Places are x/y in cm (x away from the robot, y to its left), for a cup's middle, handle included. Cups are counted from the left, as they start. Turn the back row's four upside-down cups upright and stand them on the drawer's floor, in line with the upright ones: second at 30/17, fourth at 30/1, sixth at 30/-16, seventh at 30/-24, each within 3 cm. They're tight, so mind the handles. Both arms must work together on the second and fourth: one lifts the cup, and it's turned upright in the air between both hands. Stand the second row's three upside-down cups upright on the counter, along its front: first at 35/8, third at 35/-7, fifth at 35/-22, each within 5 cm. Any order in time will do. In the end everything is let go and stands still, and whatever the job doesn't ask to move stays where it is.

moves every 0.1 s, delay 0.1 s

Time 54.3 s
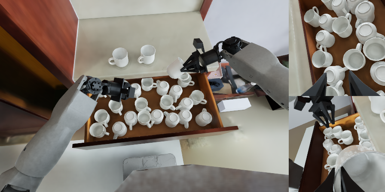C566 R541637345413543477493536593008e643604264 L486658325563575521482541411029e403629217 E494566

R498492531511493488492 L478514512501499521492
R499493528510494488492 L483509510500499514500
R498493537514490483492 L481513513500500521500
R497493545518487479492 L474516519502499528500
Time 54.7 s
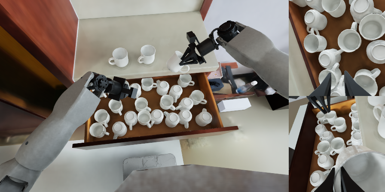C566 R540637352423558475489527596008e639600273 L481662327546586521473536411019e401626222 E494566

R496496555522484474492e466476553 L470526522502500535500
R496497563525482471492e460471556 L470525527502499534500
R496510564524482472492e458475551 L473534528502499528500
R495523562524483473492e456479546 L479541527502499522500
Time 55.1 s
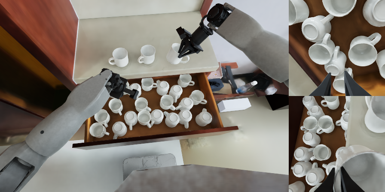C566 R540639366448582477475511596008e629594288 L468674334500597522460521411019e403624235 E494566

R495532545517488481492e465491530 L486541518500499513500
R495534524508495492492e477503513 L492537512499500506500
R496524505 L497526507
R504517501 L497520504
